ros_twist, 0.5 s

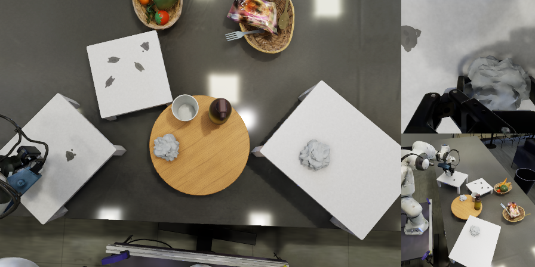R 355 507 120, 0 0 -100, -77 64 0, 78. Camera 425 20 899, 8 2 -100, 8 -100 -1

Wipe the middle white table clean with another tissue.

twist: {linear: {x: 0.048, y: -0.062, z: 0.000}, angular: {x: 0.00, y: 0.00, z: 0.00}}
gripper: {position: 0.039}
